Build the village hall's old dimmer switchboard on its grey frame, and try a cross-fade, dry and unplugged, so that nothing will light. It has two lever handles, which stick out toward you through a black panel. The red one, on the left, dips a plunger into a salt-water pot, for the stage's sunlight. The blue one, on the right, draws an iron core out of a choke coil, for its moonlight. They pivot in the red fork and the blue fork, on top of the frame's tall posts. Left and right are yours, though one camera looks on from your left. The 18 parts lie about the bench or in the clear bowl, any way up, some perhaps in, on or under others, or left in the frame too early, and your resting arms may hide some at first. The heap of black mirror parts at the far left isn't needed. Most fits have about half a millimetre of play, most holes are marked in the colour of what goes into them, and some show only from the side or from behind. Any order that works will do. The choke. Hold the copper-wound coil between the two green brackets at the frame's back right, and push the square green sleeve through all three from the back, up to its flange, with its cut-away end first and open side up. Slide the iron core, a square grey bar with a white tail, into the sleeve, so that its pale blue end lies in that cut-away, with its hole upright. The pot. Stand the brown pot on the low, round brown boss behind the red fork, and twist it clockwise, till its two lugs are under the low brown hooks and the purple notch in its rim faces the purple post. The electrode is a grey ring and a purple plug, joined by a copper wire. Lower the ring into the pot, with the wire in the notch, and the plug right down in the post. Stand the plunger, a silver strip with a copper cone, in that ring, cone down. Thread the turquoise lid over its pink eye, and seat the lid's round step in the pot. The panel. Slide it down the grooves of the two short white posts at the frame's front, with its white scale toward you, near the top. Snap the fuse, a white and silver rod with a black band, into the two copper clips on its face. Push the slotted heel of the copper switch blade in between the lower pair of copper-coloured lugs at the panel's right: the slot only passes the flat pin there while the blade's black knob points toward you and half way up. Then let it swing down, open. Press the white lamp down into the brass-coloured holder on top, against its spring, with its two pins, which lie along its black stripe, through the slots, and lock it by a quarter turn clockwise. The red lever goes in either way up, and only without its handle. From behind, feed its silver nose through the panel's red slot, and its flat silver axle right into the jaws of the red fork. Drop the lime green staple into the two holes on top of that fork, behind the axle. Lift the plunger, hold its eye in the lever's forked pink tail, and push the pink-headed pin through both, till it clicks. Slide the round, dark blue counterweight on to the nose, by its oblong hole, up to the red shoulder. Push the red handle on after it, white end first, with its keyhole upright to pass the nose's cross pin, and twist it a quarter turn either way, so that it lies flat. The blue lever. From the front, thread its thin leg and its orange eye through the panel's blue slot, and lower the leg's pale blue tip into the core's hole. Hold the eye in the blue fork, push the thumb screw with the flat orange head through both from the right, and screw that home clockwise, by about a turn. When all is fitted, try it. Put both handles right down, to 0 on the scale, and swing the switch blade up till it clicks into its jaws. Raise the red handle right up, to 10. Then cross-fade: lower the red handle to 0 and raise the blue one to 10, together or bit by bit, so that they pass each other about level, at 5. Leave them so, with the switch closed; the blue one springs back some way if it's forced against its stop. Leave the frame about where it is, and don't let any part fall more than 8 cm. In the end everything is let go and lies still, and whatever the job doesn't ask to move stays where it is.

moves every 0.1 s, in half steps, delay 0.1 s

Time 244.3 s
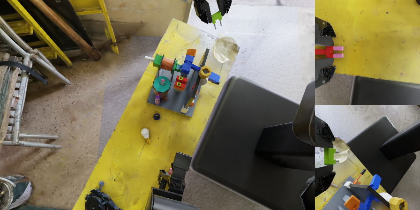C579 R550664352540584464412523458032e603583397 L513726225505598517595500469022e516586177

L499498503502500499479
L499500503500500500479
hold
hold
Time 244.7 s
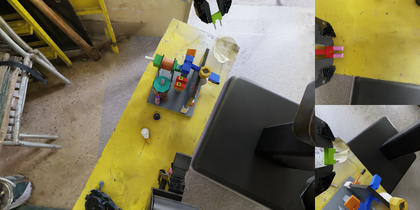C579 R550664352540584463412523458032e603583397 L513726225505598517595500469022e516585177

hold
hold
L499468503500498500490
L498438505
L480426531503484501490
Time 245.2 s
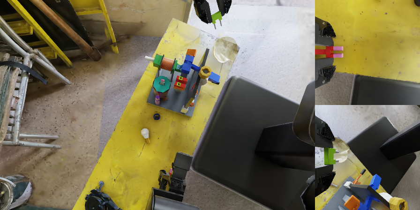C579 R550664352540584463412523458032e603583397 L514722225506598517595500469022e517584176

L464428552501472502490
L458444565501470502490
L459458569503472501490e487506516
L470474552502478499490e485508516
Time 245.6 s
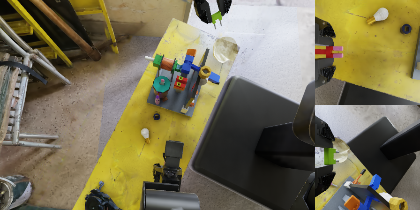C579 R550664352540584463412523458032e603583397 L508710234502598517599500487022e518579176

L470476552500476500490
L466474553498472501490
L468476552501478502490
L470476550500478500490
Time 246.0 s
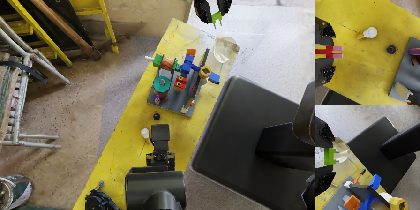C579 R550664352540584463412523458032e603583397 L502704245499598518600500506022e514578182

L468474552500472500490
L468474551501476502490
L471476549500478500490
L469474554499474498490
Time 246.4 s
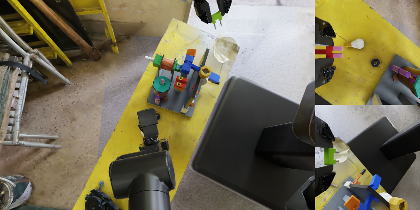C579 R550664352540584463412523458032e603583397 L497700254496598517597500523022e510577189

L468476551500476500490
L468476551501476502490
L469474554500472500490
L470474552502476499490
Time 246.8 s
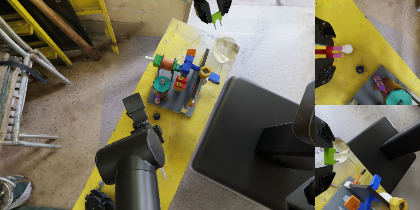C579 R550664352540584463412523458032e603583397 L490694266493599515590499543022e506574198

L468474552503476501490
L467474555500472500490
L471476554500478500490
L468476552500476500490
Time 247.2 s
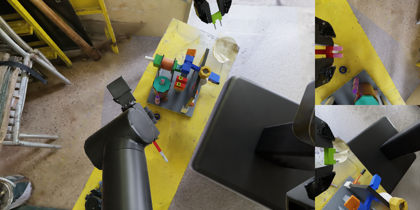C579 R550664352540584463412523458032e603583397 L484689276491599515581499558022e504573207

L467474555500472500490e491502540
L470474552501476502490e494504534
L475476554502476499490
L473478559502472499490
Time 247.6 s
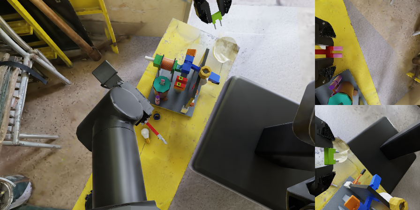C579 R550664352540584463412523458032e603583397 L480685284489599512571499570022e503572214

L473478555501476502490
L481484556500476500490
L481486565500472500490
L484488559502476499490
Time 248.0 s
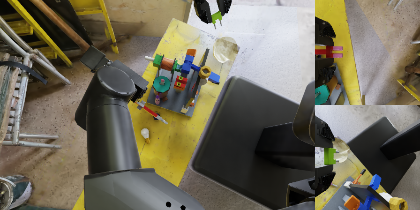C579 R550664352540584463412523458032e603583397 L474680297486599510554499584022e502573224

L496498559502480499490
L500504558500480500490
L509506559500482500490e498536535
L504504545500484500490e496542523
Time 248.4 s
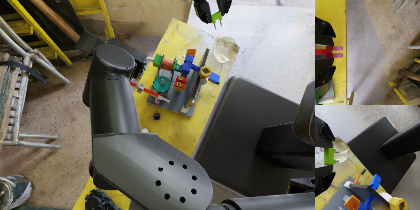C579 R550664352540584463412523458032e603583397 L474680308484598507542500591022e502575232

L506504528501492497490
L505504524502494499490
L503504525500492500490
L505504524500494500490e498534507
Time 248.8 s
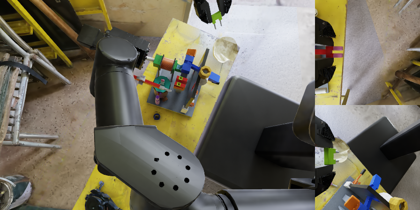C579 R550664352540584463412523458032e603583397 L475681313485599507537499593022e502581235

L503502520502494499490e497540499
L504504516503494497490
L500502513
L500502513500496500490
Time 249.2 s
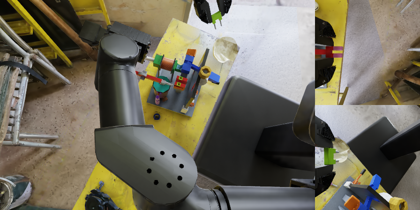C579 R550664352540584463412523458032e603583397 L475682316485599507534499594022e502585236

L505502513e500530500
L504502511500496500490e499536498
L504502509
L498500505
